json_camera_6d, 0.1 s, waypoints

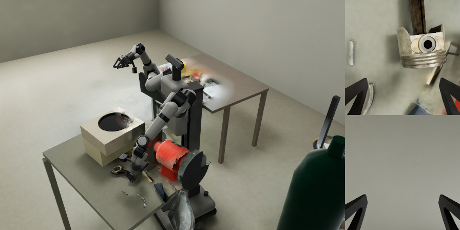R -369 -319 2000, -77 60 -22, 40 19 -90, 89. L -200 335 1693, -10 68 73, 54 -58 61, 89. Base. Camera 1316, 0 -83 -56
{"right": {"position": [-0.369, -0.319, 2.000], "rotation": [0.491, 0.781, 0.386, 0.403, 0.189, -0.896], "gripper": 0.089}, "left": {"position": [-0.200, 0.335, 1.693], "rotation": [-0.837, -0.452, 0.308, 0.538, -0.583, 0.609], "gripper": 0.089}, "base": [0.000, 0.000, 0.000]}

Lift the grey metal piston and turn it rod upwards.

{"right": {"position": [-0.369, -0.319, 2.000], "rotation": [0.491, 0.783, 0.383, 0.403, 0.185, -0.896], "gripper": 0.089}, "left": {"position": [-0.212, 0.320, 1.698], "rotation": [-0.853, -0.425, 0.302, 0.515, -0.594, 0.618], "gripper": 0.089}, "base": [0.000, 0.000, -0.001]}
